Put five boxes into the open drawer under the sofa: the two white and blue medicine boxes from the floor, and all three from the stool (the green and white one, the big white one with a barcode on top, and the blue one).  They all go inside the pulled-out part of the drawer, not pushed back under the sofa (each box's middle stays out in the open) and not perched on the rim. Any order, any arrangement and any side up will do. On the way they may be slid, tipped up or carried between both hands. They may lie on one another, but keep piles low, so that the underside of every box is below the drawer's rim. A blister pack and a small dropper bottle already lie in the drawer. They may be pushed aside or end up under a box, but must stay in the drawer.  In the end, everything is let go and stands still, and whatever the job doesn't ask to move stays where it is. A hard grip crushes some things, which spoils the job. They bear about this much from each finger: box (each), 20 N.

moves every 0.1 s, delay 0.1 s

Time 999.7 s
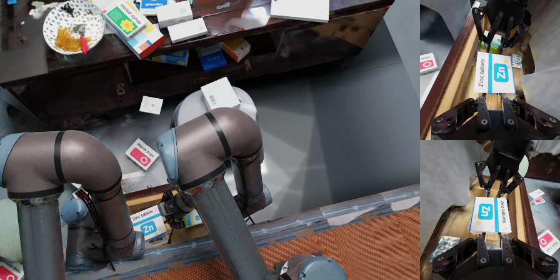C572 R457879299452586483460496592033 L431879287537593492540477411032

R497505500 L498505500
R497504500 L498504500
R498504500 L499504500
R498504501 L499503500
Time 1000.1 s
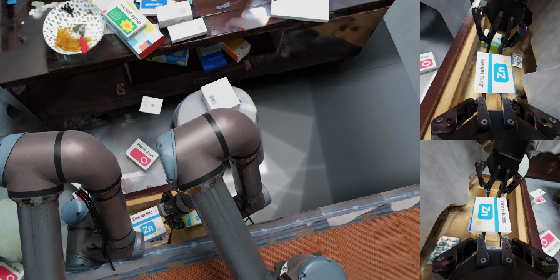C572 R457881299452586483460496592033 L430880287537593492540477411032

R498504501 L499503500
R498504501 L499503500
R498503501 L499502500
R498503501 L499502500
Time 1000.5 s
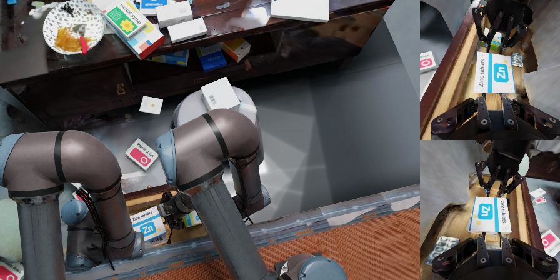C572 R457882298452586483460496592033 L430881287537593492540477411032

R498503501 L499503500
R498503501 L500503500
R499503501 L500503501
R499504501 L500503501
